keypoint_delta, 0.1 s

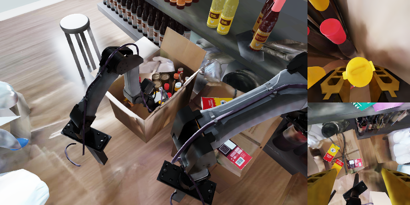R 379 443 269, 42 88 24, 49 0 -87, 93. L 38 890 603, 64 75 17, 25 0 -97, 30. Camera 1094, 0 82 58, 100 0 0

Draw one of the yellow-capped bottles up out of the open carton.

R476509503495487518513493529 L503462501493500524509501466
